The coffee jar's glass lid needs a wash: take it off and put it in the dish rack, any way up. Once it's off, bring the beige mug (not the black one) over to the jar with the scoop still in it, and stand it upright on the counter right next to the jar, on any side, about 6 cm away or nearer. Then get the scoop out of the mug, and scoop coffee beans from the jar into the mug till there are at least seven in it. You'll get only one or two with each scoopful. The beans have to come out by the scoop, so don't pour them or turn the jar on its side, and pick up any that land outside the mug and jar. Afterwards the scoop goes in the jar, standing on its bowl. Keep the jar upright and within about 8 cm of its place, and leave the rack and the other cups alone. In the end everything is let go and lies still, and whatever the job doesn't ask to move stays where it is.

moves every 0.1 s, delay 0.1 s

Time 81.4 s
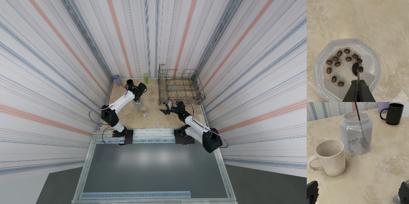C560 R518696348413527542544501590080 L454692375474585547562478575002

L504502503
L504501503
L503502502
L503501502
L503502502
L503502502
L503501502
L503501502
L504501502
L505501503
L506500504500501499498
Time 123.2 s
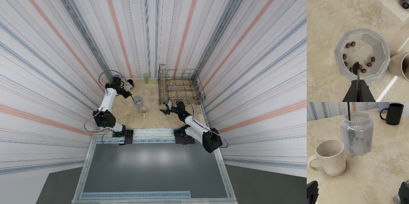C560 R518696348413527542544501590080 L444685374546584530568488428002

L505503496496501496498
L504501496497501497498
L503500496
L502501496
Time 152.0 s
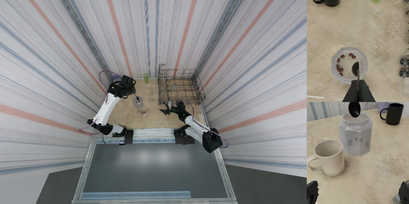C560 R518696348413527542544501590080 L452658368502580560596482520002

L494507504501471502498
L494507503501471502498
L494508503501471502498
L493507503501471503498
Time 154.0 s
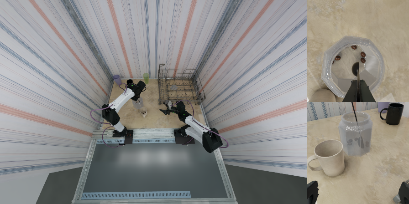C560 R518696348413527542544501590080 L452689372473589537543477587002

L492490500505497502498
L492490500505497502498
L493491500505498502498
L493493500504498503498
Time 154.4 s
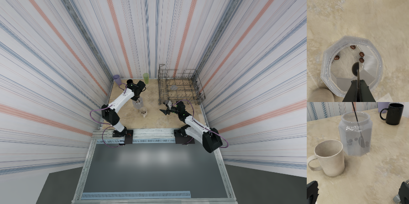C560 R518696348413527542544501590080 L452688371474588538541474588002

L495497501502499503498
L497500501
hold
hold
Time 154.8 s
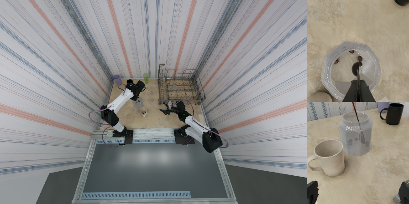C560 R518696348413527542544501590080 L451687372471587540540473587002

hold
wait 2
L501503500
L502505500498500501498
L503508501497501502498
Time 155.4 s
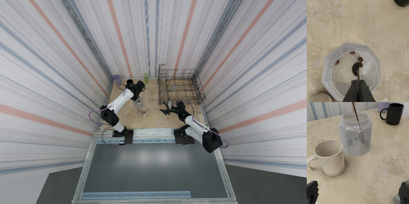C560 R518696348413527542544501590080 L450687372471587540540473588002

L504512501496501502498
L505515504495501503498
L506519506494501503498
L506517507495500503498
L507513508497500502498
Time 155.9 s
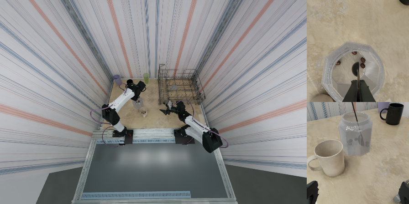C560 R518696348413527542544501590080 L451690372469588537541477588002

L508507510
L508504512
L510503515
L510504516
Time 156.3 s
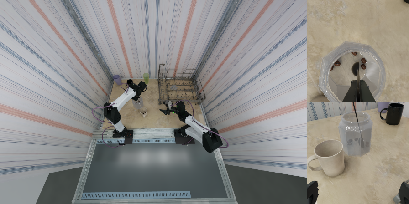C560 R518696348413527542544501590080 L451692374468588536541479589002

L509504514
L508504511
L507504508
L506504507
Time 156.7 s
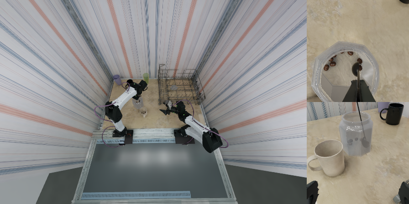C560 R518696348413527542544501590080 L453692376467587536541478589002

L506504507
L506504506
L506504506
L505504505
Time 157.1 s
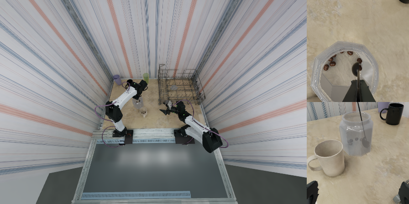C560 R518696348413527542544501590080 L453692377467587536541479589002

L503504502
L503504501
L502504501
L502504501
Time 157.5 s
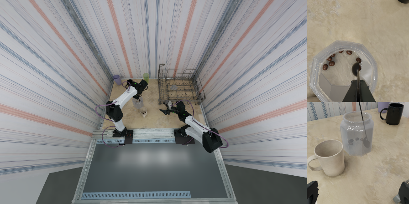C560 R518696348413527542544501590080 L454692378467587536541479589002

L502504500
L501504499
L501504498
L501504498
L501503498499500499498
L500502498
L500499497500500499498
L499497497501500498498
L499494496
L498491494502500497498
L496489492503500497498
L494487489503500497498
L492485487504500496498
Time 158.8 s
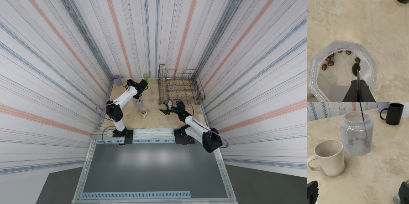C560 R518696348413527542544501590080 L454692378467587537541478589002

L491483486504499496498
L492482487504500496498
L493481490505500497498
L493482491506504497498
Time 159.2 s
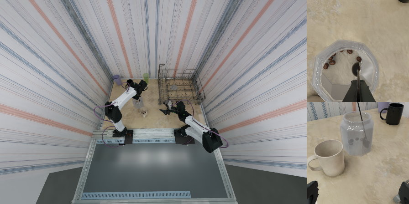C560 R518696348413527542544501590080 L453691376469587537541477588002

L493482491507507498498
L492482490508512498498
L493480490509515498498
L493480490510517499498
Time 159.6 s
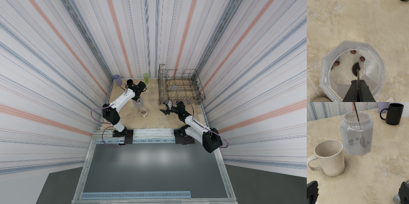C560 R518696348413527542544501590080 L451691373471587540546476586002

L493480491510517499498
L493481492510517499498
L493482493510517499498
L493482493510518499498
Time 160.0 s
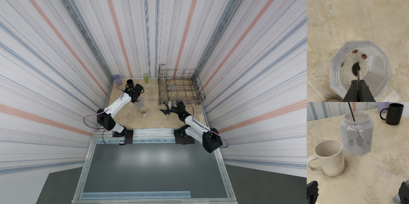C560 R518696348413527542544501590080 L449690370477585548558472576002

L493482493510518499498
L493482493511518498498
L493482494511517498498
L494484494510514498498
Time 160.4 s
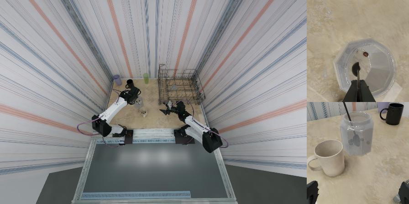C560 R518696348413527542544501590080 L447690367485583554569470566002

L494484495509511498498
L497485497508508498498
L498486499507505498498
L500485500507504498498
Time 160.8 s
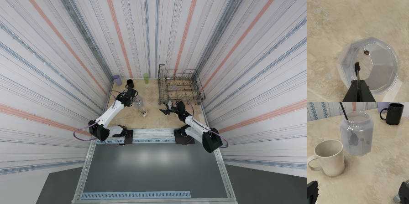C560 R518696348413527542544501590080 L445689365490581557575468558002

L499486500507503498498
L499486500507502497498
L499486500507502497498
L499486500506501497498
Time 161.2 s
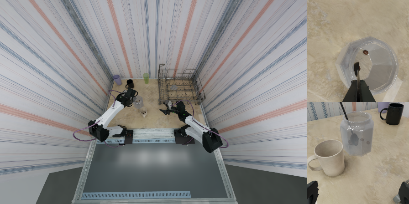C560 R518696348413527542544501590080 L445688365491580559576467556002

L499491501504501499498
L500497501
hold
hold
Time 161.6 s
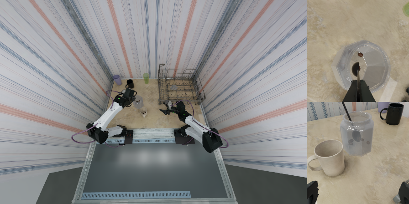C560 R518696348413527542544501590080 L445685365493578563576463554002

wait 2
L499497499500500499498
L498493497501501497498
L495482495504502494498
L492471493507503492498
L492464493508506491498
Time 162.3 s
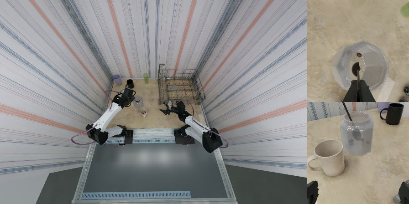C560 R518696348413527542544501590080 L443682364496576565574458553002

L493461493508510492498
L497459496508516494498
L500457496508521496498
L503459495507524498498
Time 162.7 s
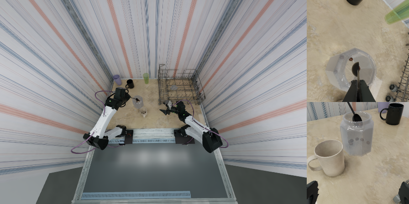C560 R518696348413527542544501590080 L438673364505570571574450545002

L505462493505525499498
L513472482503525500498
L519482472502525499498
L527492463500525499498
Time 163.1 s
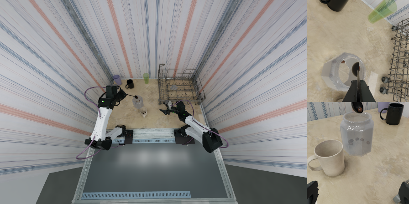C560 R518696348413527542544501590080 L437663363518566573580447528002

L528494458500523499498
L529504460500521500498
L529515464500519500498
L527529470498516502498
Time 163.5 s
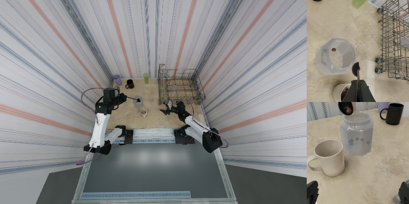C560 R518696348413527542544501590080 L443661353532563571584447509002

L523533476498512504498
L518530487499506508498
L513526496502501511498
L511519503503496513498
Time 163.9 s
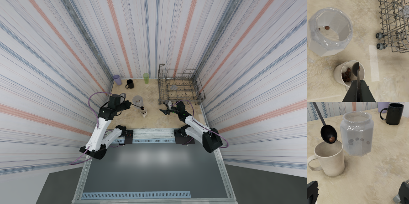C560 R518696348413527542544501590080 L451673343539568562588452497002

L511514506504493514498
L512506507504493515498
L513503507504492516498
L515501508503492518498
